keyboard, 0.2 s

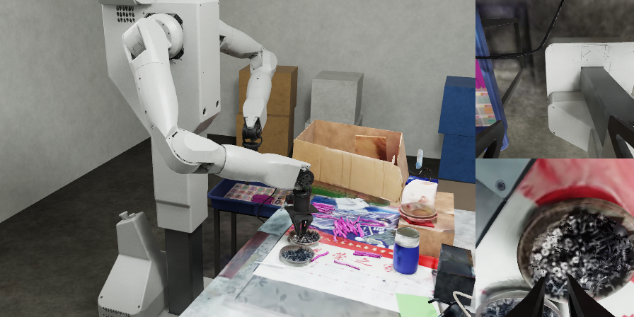R 218 844 1562, 0 100 -2, 97 1 25, 20. L 54 816 1986, -1 100 1, -36 0 -93, 89. Base. Camera 888, 0 34 94, 100 0 0

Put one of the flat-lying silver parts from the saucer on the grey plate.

R> f4 L> x1
